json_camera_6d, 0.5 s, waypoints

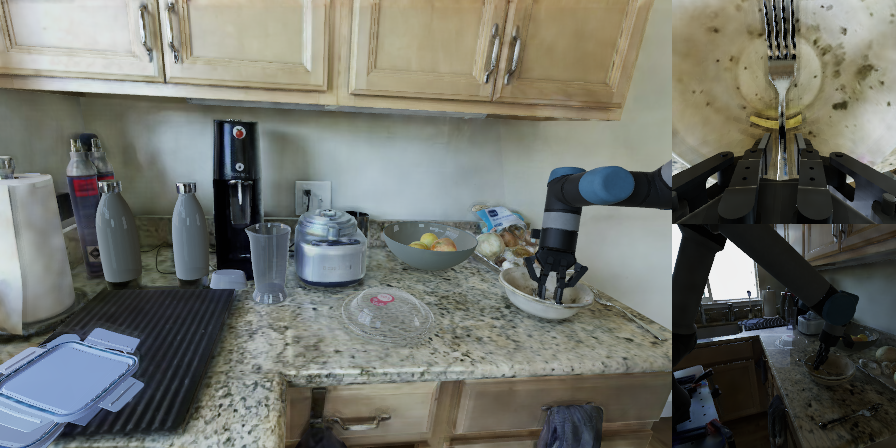R 515 168 793, -16 99 -1, 93 14 -35, 22. Camera 431, 5 -96 -29
{"arm": {"position": [0.515, 0.168, 0.793], "rotation": [0.341, 0.068, 0.937, 0.926, 0.145, -0.348], "gripper": 0.022}}

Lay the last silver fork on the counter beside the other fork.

{"arm": {"position": [0.515, 0.168, 0.793], "rotation": [0.351, 0.063, 0.934, 0.922, 0.150, -0.356], "gripper": 0.000}}
